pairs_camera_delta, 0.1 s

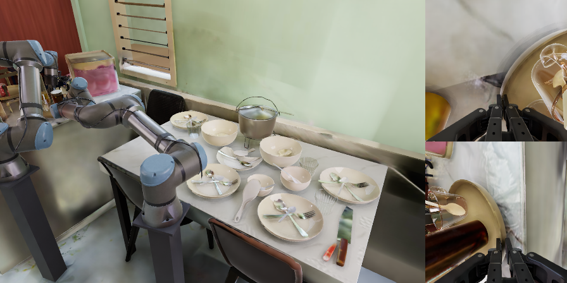R -883 -177 1709, -54 44 71, 59 80 -5, 10. L -1054 -260 1837, -5 97 22, 72 19 -66, 5. Camera 769, 0 -87 -50

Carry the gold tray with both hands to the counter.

R: position x=+0 y=+2 z=+1 rotation rx=+0.0 ry=+0.2 rz=-0.3 grip=+17 | L: position x=+0 y=+5 z=+0 rotation rx=-0.5 ry=+0.0 rz=+0.0 grip=+22
